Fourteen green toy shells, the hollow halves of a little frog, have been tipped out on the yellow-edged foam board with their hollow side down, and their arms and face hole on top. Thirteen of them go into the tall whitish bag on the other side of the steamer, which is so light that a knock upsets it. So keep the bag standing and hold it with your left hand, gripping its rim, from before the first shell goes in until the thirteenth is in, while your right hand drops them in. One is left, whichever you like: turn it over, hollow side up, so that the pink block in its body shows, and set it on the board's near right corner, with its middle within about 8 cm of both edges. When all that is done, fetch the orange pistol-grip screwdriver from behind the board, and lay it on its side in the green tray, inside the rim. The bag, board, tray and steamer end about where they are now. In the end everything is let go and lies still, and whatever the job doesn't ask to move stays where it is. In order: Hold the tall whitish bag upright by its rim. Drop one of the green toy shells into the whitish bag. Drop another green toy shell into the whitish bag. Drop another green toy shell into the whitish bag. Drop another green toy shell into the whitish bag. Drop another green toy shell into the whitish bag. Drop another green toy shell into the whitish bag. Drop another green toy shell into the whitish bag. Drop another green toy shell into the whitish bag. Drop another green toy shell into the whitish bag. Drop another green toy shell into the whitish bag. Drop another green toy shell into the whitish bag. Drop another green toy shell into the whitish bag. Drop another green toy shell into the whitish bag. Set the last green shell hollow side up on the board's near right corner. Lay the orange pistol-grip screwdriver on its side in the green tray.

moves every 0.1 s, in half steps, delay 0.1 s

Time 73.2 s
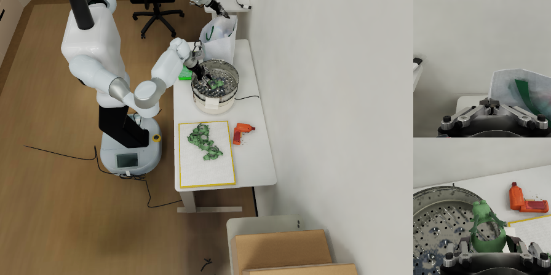C562 R510780484555583502490510401058e442703398 L541781619572570506506503400003e408684622

R501470616522456476490
R501478614520458478490e502542500
R501478616520458478490e505548506
R496488622522458480490
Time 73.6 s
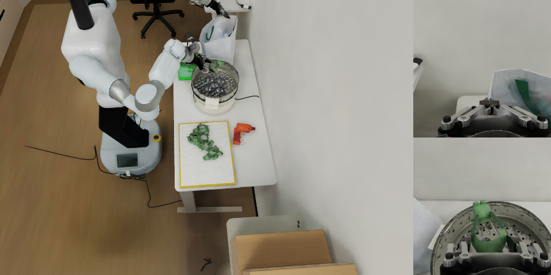C562 R513772509564569534525523406058e441707397 L541781619572570506506503400003e408684622

R500490620520458480490
R502494621518460479490
R502496621518460481490e519550542
R502500625518462481490e522558552
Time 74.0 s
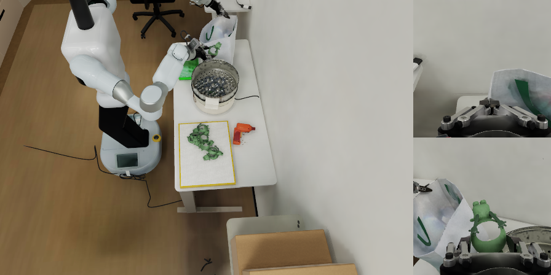C562 R513767535559551563556530423058e444714402 L541781619572570506506503400003e408684622

R504504627517466483490
R501508633515466483490
R503508635515468483490
R503516635513472487490e524552602
